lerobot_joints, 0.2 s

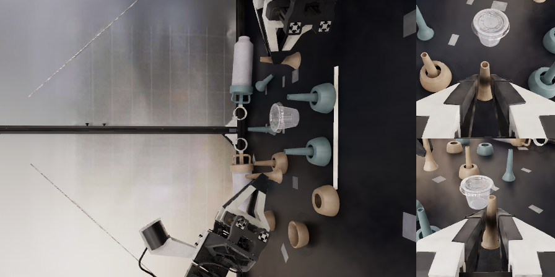R joints 23 31 53 70 -82 -6, 56 -101 57, 70 71 -11, 71 -70 0, 8. L joints 12 5 59 -6 -34 2, 95 78 65, 23 -83 -51, -96 -27 1, 9. Camera -311 7 198, 99 2 -14, -14 0 -99
{"right_j1.pos": 23.3, "right_j2.pos": 30.8, "right_j3.pos": 53.4, "right_j4.pos": 69.6, "right_j5.pos": -81.8, "right_j6.pos": -6.2, "right_grip.pos": 15, "left_j1.pos": 11.7, "left_j2.pos": 5.4, "left_j3.pos": 59.3, "left_j4.pos": -5.8, "left_j5.pos": -33.9, "left_j6.pos": 2.4, "left_grip.pos": 16}

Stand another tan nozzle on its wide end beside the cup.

{"right_j1.pos": 23.5, "right_j2.pos": 32.3, "right_j3.pos": 52.9, "right_j4.pos": 69.6, "right_j5.pos": -82.2, "right_j6.pos": -5.3, "right_grip.pos": 0, "left_j1.pos": 11.7, "left_j2.pos": 7.8, "left_j3.pos": 59.3, "left_j4.pos": -5.1, "left_j5.pos": -35.5, "left_j6.pos": 2.3, "left_grip.pos": 0}
